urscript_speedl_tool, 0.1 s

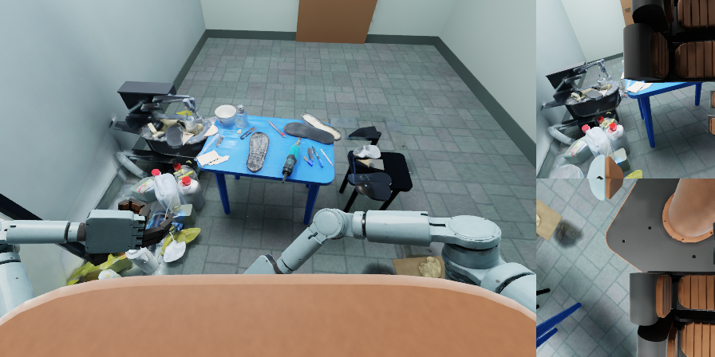R 34 688 124, 52 81 25, 83 -55 7, 108, tips -76 -54 120, -108 -177 112, -83 -189 108, -14 -82 61, 6 -92 53. L -373 597 313, -34 44 83, 94 10 33, 104, tips -77 61 116, -100 177 110, -76 191 106, -12 82 61, 8 92 53. Base. Camera 814, 0 79 62, 100 0 0

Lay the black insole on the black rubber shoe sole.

speedl(in_tool([0.000, 0.000, 0.000, 0.00, 0.00, 0.00]), a=5) # right
rq_move(62) # right
set_thumb([0.000, 0.000, 0.000]) # right
set_index([0.000, 0.000, 0.000]) # right
set_middle([0.000, 0.000, 0.000]) # right
set_ring([0.000, 0.000, 0.000]) # right
set_little([0.000, 0.000, 0.000]) # right
speedl(in_tool([0.044, 0.025, 0.023, 0.04, 0.10, -0.19]), a=5) # left
rq_move(70) # left
set_thumb([0.000, 0.000, 0.000]) # left
set_index([0.000, 0.000, 0.000]) # left
set_middle([0.000, 0.000, 0.000]) # left
set_ring([0.000, 0.000, 0.000]) # left
set_little([0.000, 0.000, 0.000]) # left
set_base([0.000, 0.000, 0.00])
